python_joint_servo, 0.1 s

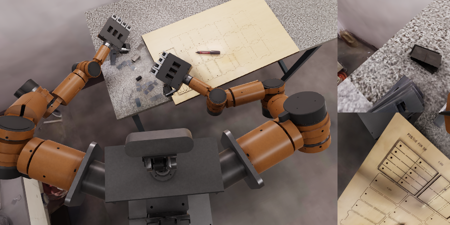R joints 139 -79 12 95 -37 -51 -112, 390 -33 107, 13 -3 -99, -96 -27 -11, 48, tips -96 -75 148, -102 -123 151, -78 -140 150, -37 -90 44, -19 -109 35. L joints -125 -72 -61 53 -73 11 -110, 702 196 17, 21 28 -94, 97 7 24, 43, tips -93 78 144, -100 119 147, -74 136 149, -37 90 42, -19 109 34. Camera -159 -22 1264, 31 -1 -95, -9 -100 -1
right.servo_j([2.418, -1.377, 0.210, 1.649, -0.654, -0.888, -1.952])
right.gripper.move(0.048)
right.move_thumb(-0.096, -0.075, 0.148)
right.move_index(-0.102, -0.123, 0.151)
right.move_middle(-0.078, -0.140, 0.150)
right.move_ring(-0.037, -0.090, 0.044)
right.move_little(-0.019, -0.109, 0.035)
left.servo_j([-2.189, -1.254, -1.058, 0.924, -1.277, 0.190, -1.928])
left.gripper.move(0.043)
left.move_thumb(-0.093, 0.078, 0.144)
left.move_index(-0.100, 0.119, 0.147)
left.move_middle(-0.074, 0.136, 0.149)
left.move_ring(-0.037, 0.090, 0.042)
left.move_little(-0.019, 0.109, 0.034)

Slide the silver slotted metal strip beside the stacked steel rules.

right.gripper.move(0.046)
right.move_ring(-0.037, -0.090, 0.043)
left.servo_j([-2.155, -1.240, -1.063, 0.988, -1.303, 0.163, -1.901])
left.gripper.move(0.042)
left.move_thumb(-0.093, 0.078, 0.145)
left.move_index(-0.099, 0.119, 0.148)
left.move_ring(-0.037, 0.091, 0.043)
